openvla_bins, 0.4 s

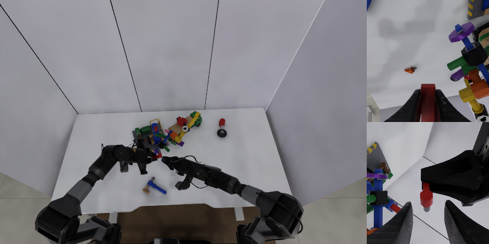R -67 159 874, -82 -18 54, -51 -21 -84, 31. L -131 156 909, 52 22 82, -17 -92 35, 13. Camera 1071, -1 -56 -83

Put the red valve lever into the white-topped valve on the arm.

117 126 135 129 129 129 80 128 128 128 128 128 128 0
